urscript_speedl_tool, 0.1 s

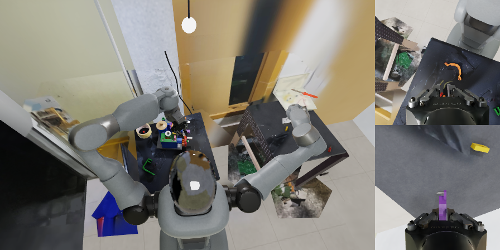R 773 1158 650, 60 80 -5, 21 -9 97, 16. L -33 940 526, 25 96 -10, -80 15 -58, 16. Camera 1247, -2 84 54, 100 2 0

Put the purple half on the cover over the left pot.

speedl(in_tool([0.000, 0.000, 0.000, 0.00, 0.00, 0.00]), a=5) # right
rq_move(255) # right
speedl(in_tool([-0.011, 0.002, -0.001, 0.01, 0.00, -0.04]), a=5) # left
rq_move(213) # left
